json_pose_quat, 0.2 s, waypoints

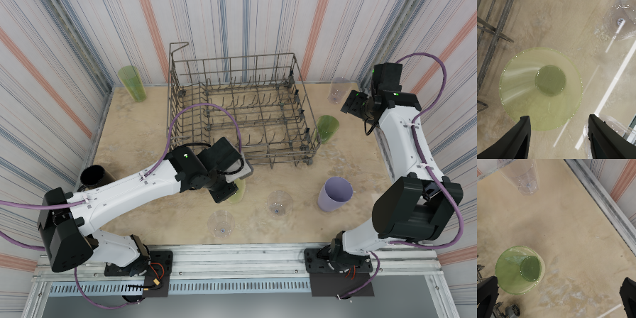R 406 -399 220, 57 -25 -78, -50 -86 -9, 91. L 190 27 150, 21 -31 -93, -87 -49 -4, 43. Camera -111 -4 845, 49 0 -87, -1 -100 -1
{"right": {"position": [0.406, -0.399, 0.220], "rotation": [0.045, 0.908, -0.262, 0.325], "gripper": 0.091}, "left": {"position": [0.190, 0.027, 0.150], "rotation": [0.082, 0.845, -0.498, 0.175], "gripper": 0.043}}

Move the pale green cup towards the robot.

{"left": {"position": [0.189, 0.009, 0.156], "rotation": [0.101, 0.836, -0.509, 0.178], "gripper": 0.042}}
